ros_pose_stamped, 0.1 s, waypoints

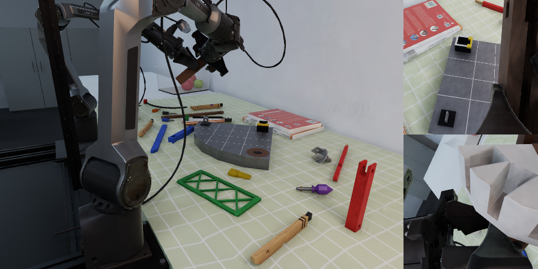R 347 83 268, 20 92 -35, 48 -40 -78, 41. L 329 110 253, 64 -51 -57, -60 -80 5, 28. Camera -46 -676 337, 42 84 -34, 89 -45 0
right_pose: {position: {x: 0.3466, y: 0.0828, z: 0.2683}, orientation: {x: -0.807, y: -0.152, z: -0.224, w: 0.526}}
right_gripper: {position: 0.0406}
left_pose: {position: {x: 0.3293, y: 0.1101, z: 0.2528}, orientation: {x: 0.845, y: -0.268, z: 0.432, w: 0.166}}
left_gripper: {position: 0.0280}

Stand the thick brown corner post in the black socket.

right_pose: {position: {x: 0.3445, y: 0.0848, z: 0.2689}, orientation: {x: -0.805, y: -0.154, z: -0.222, w: 0.528}}
right_gripper: {position: 0.0407}
left_pose: {position: {x: 0.3303, y: 0.1107, z: 0.2552}, orientation: {x: 0.845, y: -0.264, z: 0.434, w: 0.166}}
left_gripper: {position: 0.0000}
